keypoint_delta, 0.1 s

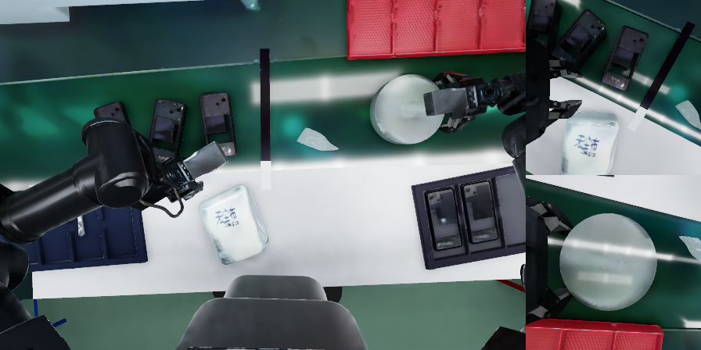R 390 849 99, -20 98 -3, -18 0 98, 98. L -210 776 -71, 5 100 1, 49 -2 -87, 47. Camera 861, -5 99 -9, 100 5 0

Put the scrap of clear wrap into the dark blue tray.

R484502496492498502493499493 L536499511497500493507500508
